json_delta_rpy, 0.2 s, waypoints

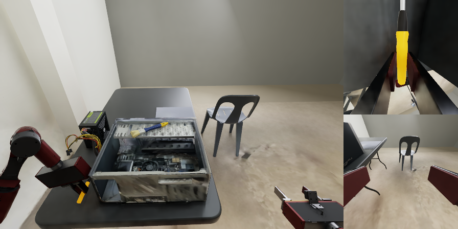R 427 -415 110, 94 1 -35, 1 -100 -1, 92. L 468 352 53, 0 -31 -95, 3 -95 31, 15. Base. Camera 87 1 643, 85 0 -53, 0 -100 0

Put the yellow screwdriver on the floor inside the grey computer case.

{"right": {"position": {"x": -0.1, "y": 0.1, "z": -0.2}, "rotation": {"roll": -0.1, "pitch": 0.1, "yaw": 0.0}}, "left": {"position": {"x": 5.1, "y": -1.3, "z": 54.7}, "rotation": {"roll": -0.9, "pitch": 0.3, "yaw": -0.2}, "grip": 0.00}}
